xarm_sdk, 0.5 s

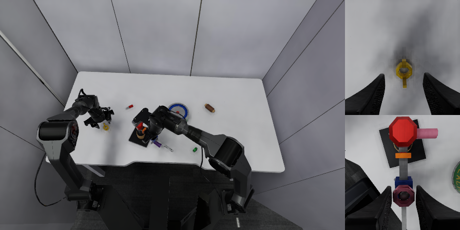R 260 59 148, 12 19 -97, 83 -55 -1, 29. L 350 333 49, 1 1 -100, 50 -87 0, 49. Camera -89 -22 936, 50 -1 -87, 2 -100 2
right.set_servo_cartesian([259.6, 59.5, 147.6, -179.4, -13.2, 56.3])
right.set_gripper_position(249)
left.set_servo_cartesian([349.8, 332.8, 48.6, -179.8, -0.7, 30.0])
left.set_gripper_position(417)

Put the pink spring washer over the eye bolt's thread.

right.set_servo_cartesian([259.1, 57.3, 146.0, -179.7, -13.0, 56.4])
right.set_gripper_position(0)
left.set_servo_cartesian([349.9, 332.8, 48.8, -179.9, -0.8, 30.1])
left.set_gripper_position(419)
